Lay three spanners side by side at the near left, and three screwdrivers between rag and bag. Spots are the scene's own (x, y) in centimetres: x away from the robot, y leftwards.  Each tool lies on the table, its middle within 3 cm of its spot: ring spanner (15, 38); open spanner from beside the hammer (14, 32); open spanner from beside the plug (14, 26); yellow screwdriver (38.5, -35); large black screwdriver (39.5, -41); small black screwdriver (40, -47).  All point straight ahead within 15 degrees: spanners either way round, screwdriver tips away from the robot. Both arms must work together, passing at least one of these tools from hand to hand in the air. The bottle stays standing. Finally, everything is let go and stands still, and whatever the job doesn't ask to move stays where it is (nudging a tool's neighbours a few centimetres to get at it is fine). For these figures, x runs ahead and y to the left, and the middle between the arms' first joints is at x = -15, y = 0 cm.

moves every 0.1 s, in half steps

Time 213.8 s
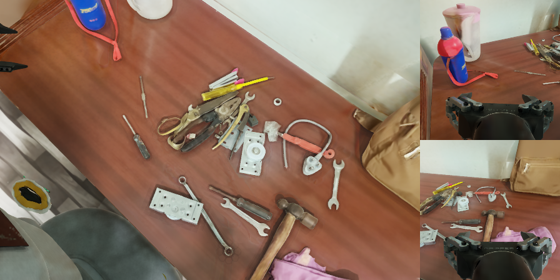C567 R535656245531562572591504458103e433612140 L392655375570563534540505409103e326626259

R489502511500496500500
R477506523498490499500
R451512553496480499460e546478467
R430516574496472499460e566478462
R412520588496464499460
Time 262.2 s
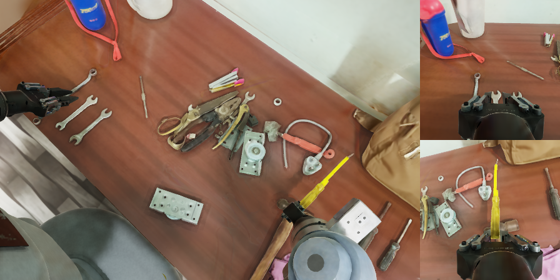C567 R549672282512591539570521431019e541571166 L415674355547572552574501432023e301583291

R599524417498492499490e465488439
R580536434500494500490
R565546445498496499490
R532558465
R518562478
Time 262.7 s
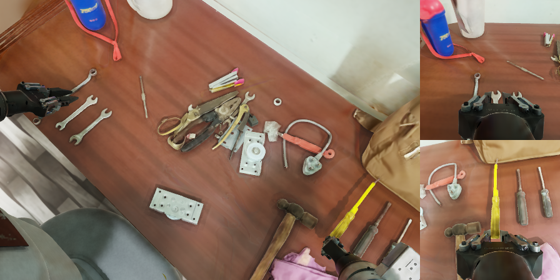C567 R567680267511591540574520436019e536570158 L415674355547572552574501432023e301583291

R500548492
R497532495
R501516498499500502515
R498510499499500502515
R501504498500500500512
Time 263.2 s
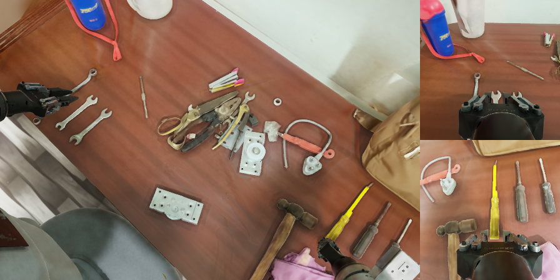C567 R567687267510591540574520436031e537571160 L415674355547572552574501432023e301583291

R496504499
R496504499
R496504499
R498502499
hold
R499484496
R500466492
R508428486
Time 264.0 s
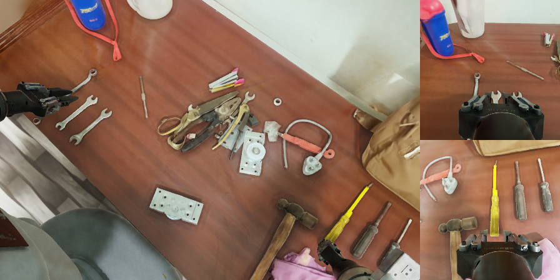C567 R566683265509592539574520436032e536570158 L415674355547572552574501432023e301583291

R511402482
R512414487
R508440494
R502472499
R506488502
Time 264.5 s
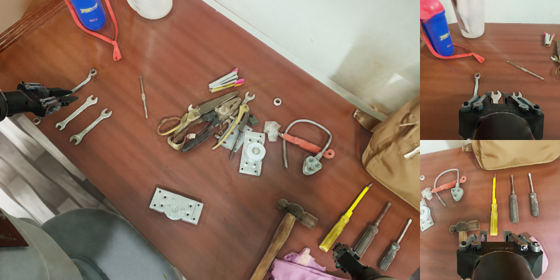C567 R568669262509591540574520436032e531565151 L415674355547572552574501432023e301583291

R502496501
hold
hold
R502496501
hold
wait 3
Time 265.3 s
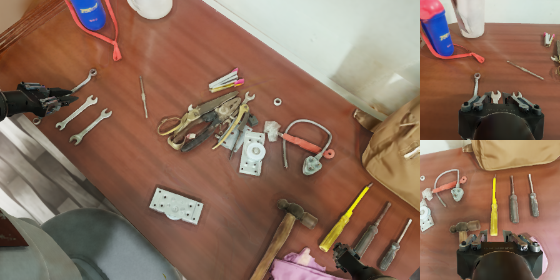C567 R568668262510591540574520436032e531565151 L415674355547572552574501432023e301583291

hold
hold
hold
hold
hold
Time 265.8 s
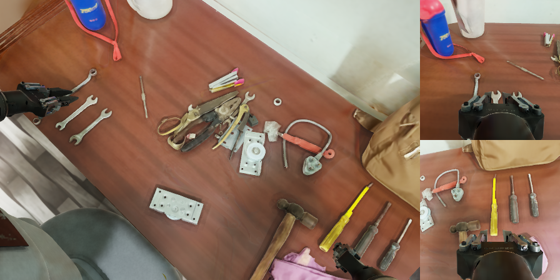C567 R568668262510591540574520436032e531565151 L415674355547572552574501432023e301583291

hold
hold
hold
hold
hold
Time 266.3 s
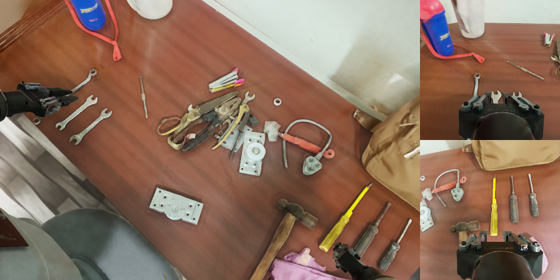C567 R568668262510591540574520436032e531565151 L415674355547572552574501432023e301583291

done
